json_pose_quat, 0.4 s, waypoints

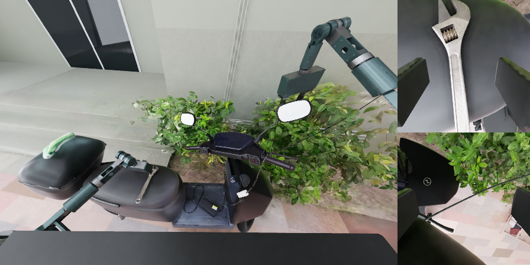R 654 -449 1294, 7 -19 -98, 21 -96 20, 80. L 543 361 816, 21 -12 -97, -20 -98 7, 59. Base. Camera 108 -1 1624, 72 0 -70, 1 -100 1
{"right": {"position": [0.654, -0.449, 1.294], "rotation": [0.099, 0.989, 0.111, 0.024], "gripper": 0.080}, "left": {"position": [0.543, 0.361, 0.816], "rotation": [0.049, 0.988, -0.096, 0.113], "gripper": 0.059}, "base": [0.000, 0.000, 0.000]}

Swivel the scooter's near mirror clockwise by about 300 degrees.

{"right": {"position": [0.574, -0.419, 1.324], "rotation": [0.099, 0.993, 0.052, -0.029]}, "left": {"position": [0.573, 0.342, 0.896], "rotation": [0.124, 0.971, -0.150, 0.138], "gripper": 0.062}, "base": [0.000, 0.000, -0.001]}
